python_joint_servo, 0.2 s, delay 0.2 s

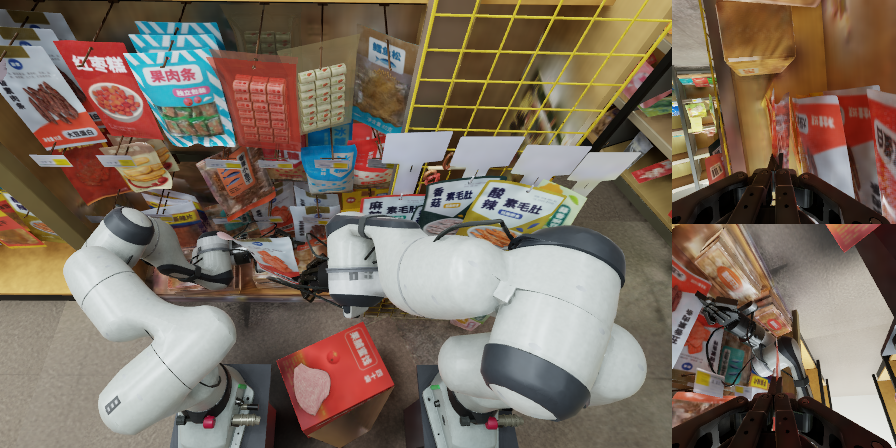R joints -5 -9 65 -154 145 157 32, 263 108 711, 25 70 -67, -94 34 0, 1. L joints -134 -86 148 -99 -56 120 -8, 507 126 452, 21 -98 -1, 97 21 10, 2. Camera -152 18 1682, 51 -1 -86, 0 -100 1
right.servo_j([-0.087, -0.151, 1.128, -2.680, 2.529, 2.742, 0.559])
right.gripper.move(0.001)
left.servo_j([-2.333, -1.508, 2.582, -1.730, -0.971, 2.086, -0.141])
left.gripper.move(0.002)

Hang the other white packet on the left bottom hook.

right.gripper.move(0.000)
left.servo_j([-2.330, -1.479, 2.582, -1.767, -0.911, 2.062, -0.084])
left.gripper.move(0.000)
